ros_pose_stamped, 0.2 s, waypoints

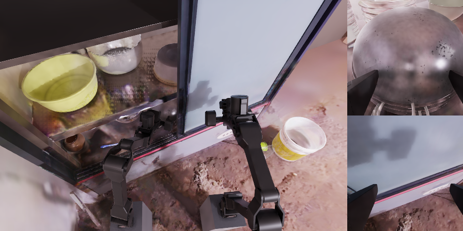R 349 -230 276, 76 1 -66, 0 -100 -1, 86. L 499 50 82, 83 -38 -41, -42 -91 -1, 86. Camera -98 18 932, 57 -4 -82, -8 -100 -1
right_pose: {position: {x: 0.3486, y: -0.2304, z: 0.2760}, orientation: {x: -0.910, y: 0.005, z: -0.415, w: 0.005}}
right_gripper: {position: 0.0860}
left_pose: {position: {x: 0.4988, y: 0.0502, z: 0.0818}, orientation: {x: 0.818, y: -0.183, z: 0.533, w: 0.114}}
left_gripper: {position: 0.0860}

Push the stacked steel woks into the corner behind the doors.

right_pose: {position: {x: 0.3487, y: -0.2304, z: 0.2761}, orientation: {x: -0.910, y: 0.005, z: -0.415, w: 0.005}}
left_pose: {position: {x: 0.4997, y: 0.0501, z: 0.0807}, orientation: {x: 0.819, y: -0.182, z: 0.532, w: 0.114}}
